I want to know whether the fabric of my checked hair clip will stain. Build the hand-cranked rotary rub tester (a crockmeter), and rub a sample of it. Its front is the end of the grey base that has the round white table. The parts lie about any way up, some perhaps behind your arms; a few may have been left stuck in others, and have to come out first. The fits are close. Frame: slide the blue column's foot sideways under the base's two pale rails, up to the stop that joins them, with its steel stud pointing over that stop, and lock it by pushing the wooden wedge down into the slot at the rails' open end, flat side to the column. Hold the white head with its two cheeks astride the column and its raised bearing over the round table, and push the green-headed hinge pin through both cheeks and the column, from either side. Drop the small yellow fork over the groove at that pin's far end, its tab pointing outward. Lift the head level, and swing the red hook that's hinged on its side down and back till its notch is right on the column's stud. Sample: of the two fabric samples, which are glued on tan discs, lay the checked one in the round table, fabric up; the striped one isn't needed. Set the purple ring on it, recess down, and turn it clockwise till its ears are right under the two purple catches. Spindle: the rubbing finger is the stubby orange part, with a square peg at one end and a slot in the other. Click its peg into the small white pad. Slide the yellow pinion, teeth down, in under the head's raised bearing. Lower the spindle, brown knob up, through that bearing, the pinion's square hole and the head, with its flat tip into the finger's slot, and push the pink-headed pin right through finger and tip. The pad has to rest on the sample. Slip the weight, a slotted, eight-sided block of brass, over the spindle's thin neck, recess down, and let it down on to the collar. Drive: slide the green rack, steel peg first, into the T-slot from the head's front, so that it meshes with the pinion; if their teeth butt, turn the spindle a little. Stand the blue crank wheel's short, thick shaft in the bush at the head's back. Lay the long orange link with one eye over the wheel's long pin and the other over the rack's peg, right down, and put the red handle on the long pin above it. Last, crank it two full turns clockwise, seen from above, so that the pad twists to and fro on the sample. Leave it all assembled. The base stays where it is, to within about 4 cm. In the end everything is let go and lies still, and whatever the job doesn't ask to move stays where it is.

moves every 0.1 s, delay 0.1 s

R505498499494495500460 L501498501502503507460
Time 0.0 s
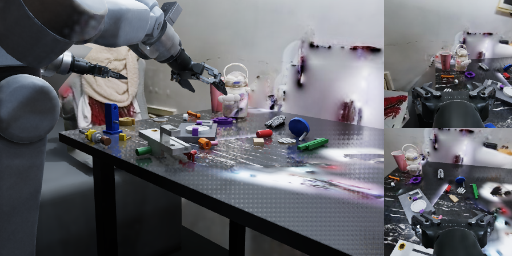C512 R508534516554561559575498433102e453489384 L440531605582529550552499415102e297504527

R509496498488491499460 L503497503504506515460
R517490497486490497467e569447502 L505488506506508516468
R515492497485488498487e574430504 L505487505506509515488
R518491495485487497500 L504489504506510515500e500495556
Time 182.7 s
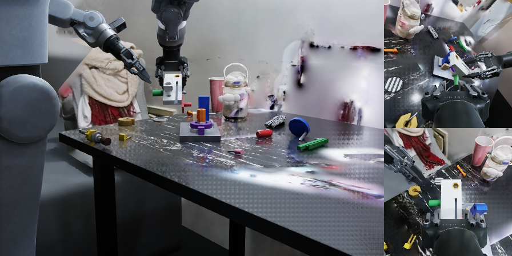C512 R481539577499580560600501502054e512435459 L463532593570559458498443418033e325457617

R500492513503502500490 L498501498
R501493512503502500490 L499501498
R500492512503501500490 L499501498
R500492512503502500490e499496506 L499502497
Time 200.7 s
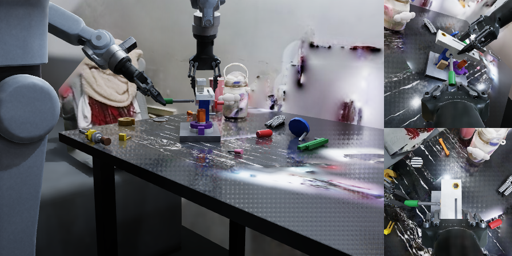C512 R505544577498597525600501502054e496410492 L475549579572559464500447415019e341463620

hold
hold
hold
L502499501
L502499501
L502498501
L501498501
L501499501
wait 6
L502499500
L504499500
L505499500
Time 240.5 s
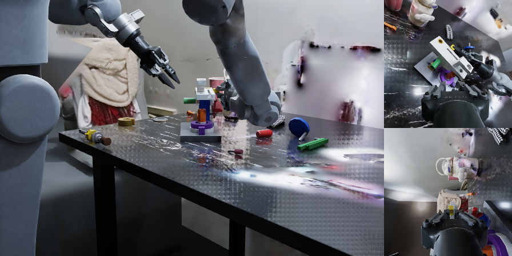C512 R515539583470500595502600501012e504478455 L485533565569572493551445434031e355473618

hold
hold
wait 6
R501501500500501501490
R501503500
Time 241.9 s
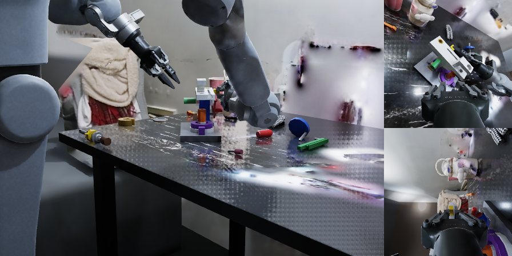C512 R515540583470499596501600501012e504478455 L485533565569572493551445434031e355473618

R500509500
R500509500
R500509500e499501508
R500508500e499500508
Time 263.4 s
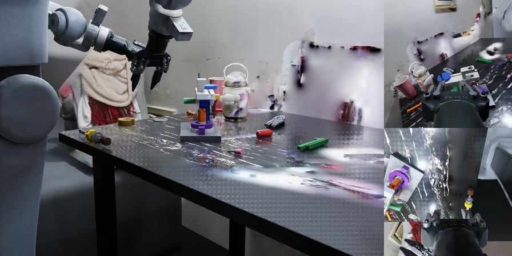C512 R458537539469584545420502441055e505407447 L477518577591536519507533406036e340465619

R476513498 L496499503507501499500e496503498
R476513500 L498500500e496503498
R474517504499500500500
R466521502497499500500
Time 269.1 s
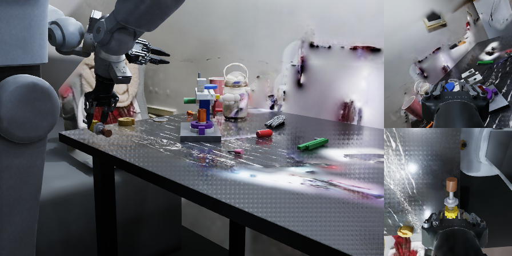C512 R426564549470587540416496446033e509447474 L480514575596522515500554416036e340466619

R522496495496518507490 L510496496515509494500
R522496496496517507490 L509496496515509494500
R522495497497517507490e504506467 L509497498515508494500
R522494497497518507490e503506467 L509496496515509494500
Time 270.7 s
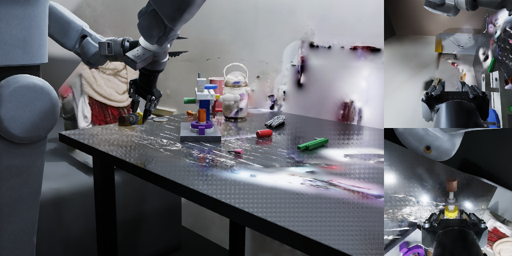C512 R460555540477585547425453548033e510449432 L494503566593493465506600497036e350460622

R522492499497517508490 L508497498516508495500e506499501
R523492500498518508490 L509495500516507494500
R522491500498517508490 L509495498516508495500
R523492499497517508490 L509495499516508495500
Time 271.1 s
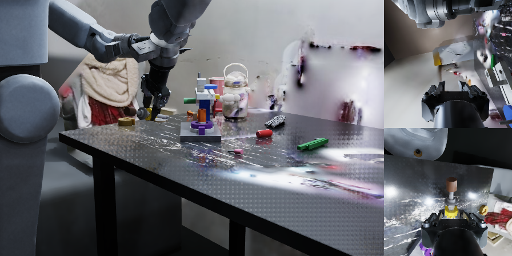C512 R467553539477584549447447566033e508449425 L496501564588496452515597519036e354458622

R523491501498517508490 L508497498516508495500
R524490501498517507490 L508497498516508496500
R524490500498518508490 L508496498517508496500
R523489502499517508490 L508495499517507495500
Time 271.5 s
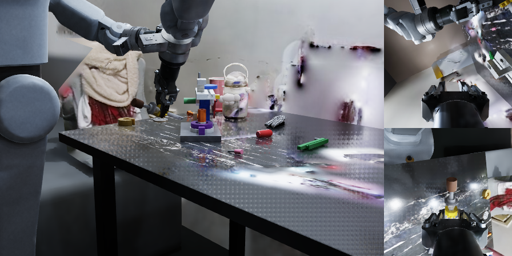C512 R474549539478583551472445579033e506449420 L499499562581503441526588539036e358454623

R524489501498517508490 L508496498516507496500
R523489501498517508490 L507497498516508497500
R523488502499517508490 L508496498517508496500
R523489501498517508490 L508496499517507496500e510491500
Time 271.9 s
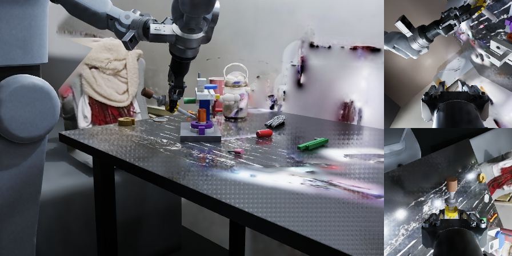C512 R482545539480582553500446584033e505448416 L502497560574513434536574556036e363449623

R523488502498517508490 L507496497517507497500e509491500
R523487503499517509490e495504490 L508494498517507496500
R523488502499517509490e495504490 L509492498517507496500
R522489501499517509490 L508494498517507497500
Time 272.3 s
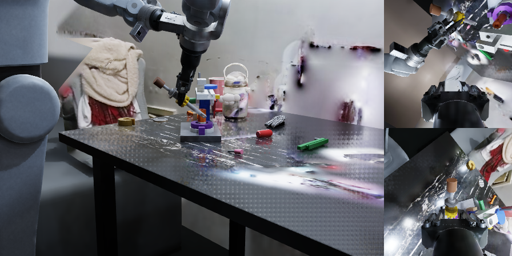C512 R488542539481582555524450583033e503448413 L504496559569525432545559567036e367445623

R521488502499516509490 L507495498518507498500
R521488502499516509490 L507496498518506498500
R522487502499517509490 L508496497518506498500
R521487502499517509490 L510501492516506498500
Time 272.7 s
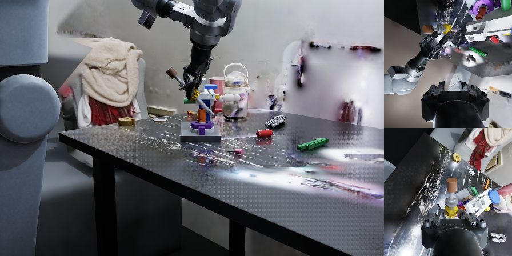C512 R495537539483580557551457575033e502448411 L507494558564540434554538575036e372438623

R521487502499516509490 L514504487515505498500
R521486503499516510490 L509505493508503500500
R522486503499517510490 L503501498
R522485504499517509490 L501502504
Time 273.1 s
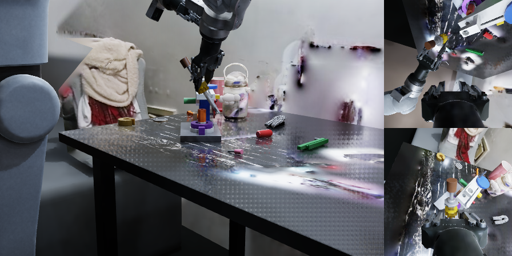C512 R503532540484579559575471559033e502448409 L511494554561549437560525576036e379433621

R521485504499516509490 L500502501
R520484504500516509490
R521483504500516510490
R519484504500515509490
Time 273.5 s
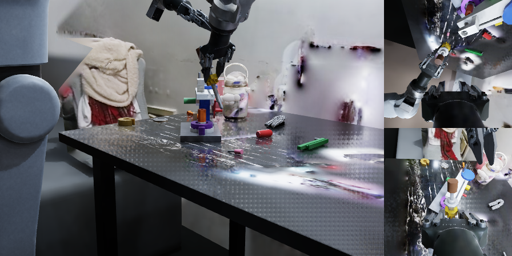C512 R509526542486578561590485540033e501448409 L511495554561549437559525577036e379433621

R518487505500513507490
R513489504500510506490
R508494502500505503490
R507494502500504502490
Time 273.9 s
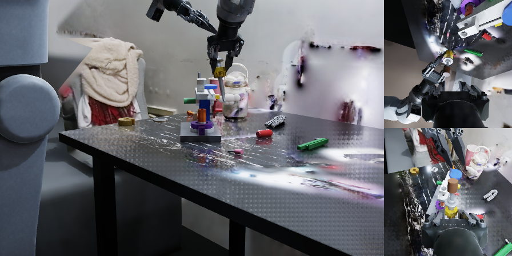C512 R514522543488577563596493527033e501448409 L511495555560549437559525577036e379433621

R507494503500505503490
R508492504501506503490
R507493503500506503490
R507494502500505503490e502490502
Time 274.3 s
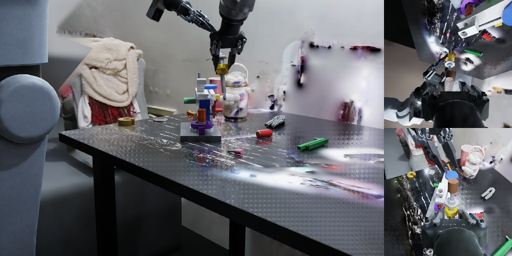C512 R515520544489577563598498519033e502448410 L511495555560549437559525577036e379433621

R508493503501505503490e502488502
R507495501500503501490
R504497500
R502498501
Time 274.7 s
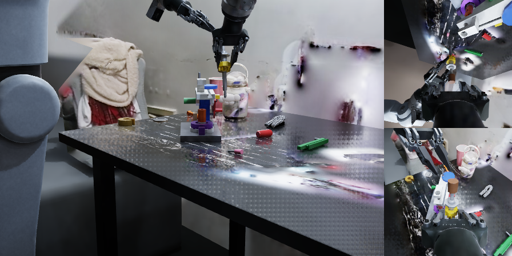C512 R517519544489576564599501515033e502445410 L511495555560549437559525577036e379433621

R502498501
R502498501
R503498501
R503498501
R502499501
R501499500
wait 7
L507503495
L513506491500502500500
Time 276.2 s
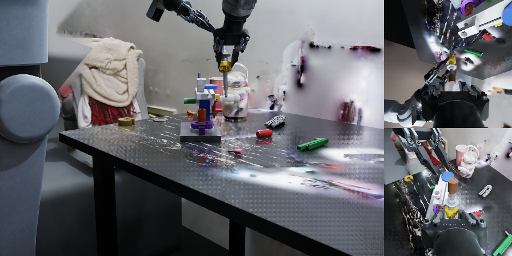C512 R517519544489576564599501515033e502445410 L512495554560549437559525577036e380434621

L513507491
L511506495
L508505495
L507504493
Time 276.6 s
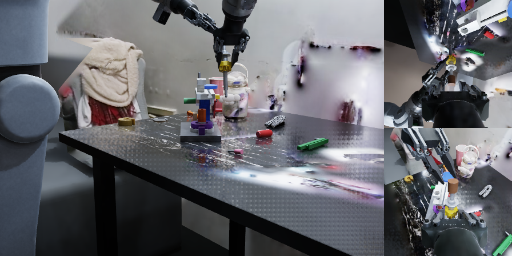C512 R517519544489576564599501515033e502445410 L516498551559550436561525575036e385435619

L507503495
L505502496
L505502497
L505502496
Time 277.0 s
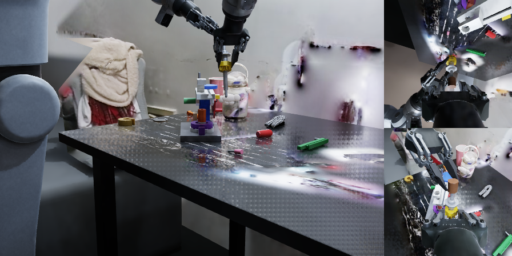C512 R517519544489576564599501515033e502445410 L518499549559550436561525575036e388436618

L505502495
L504501497
L502500499500500500464
L502499501500500500464
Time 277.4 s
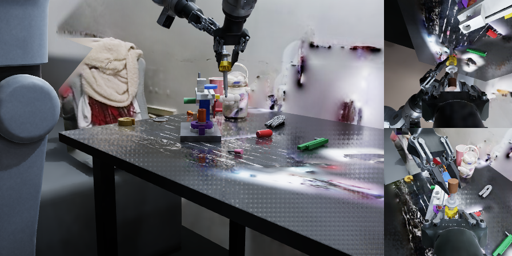C512 R517519544489576564599501515033e502445410 L519501547559550436561525575025e389436618

L501498500500500500475
L501498500500500500479
L501499500500500499479
L501499500500500499479
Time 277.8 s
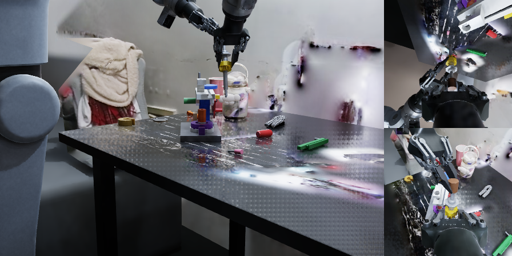C512 R517519544490576564599501515033e502445410 L519501547559550436561525575022e390436618

hold
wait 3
R500503499 L500495501
R500507498 L500492502
R500510497 L500490503
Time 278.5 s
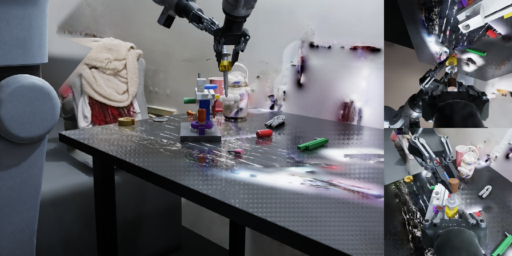C512 R517519544489576565599500516033e502445410 L519500548559550436561525575022e389436618

R500512495 L500488503
R500512495e500494500 L500488503
R501512495e500492500 L501488503
R501511495 L501488502
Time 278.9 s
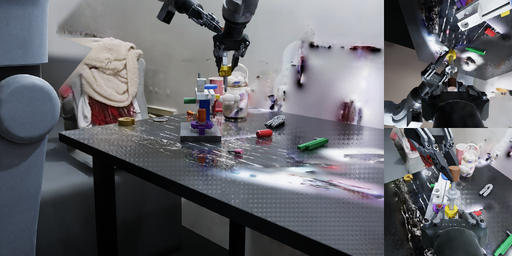C512 R517523543489576564599501515033e502445410 L519496549559550436561525575022e388434618

R501510496 L501488503
R501510496 L500488503
R501512495 L501488503
R501511495 L501488502
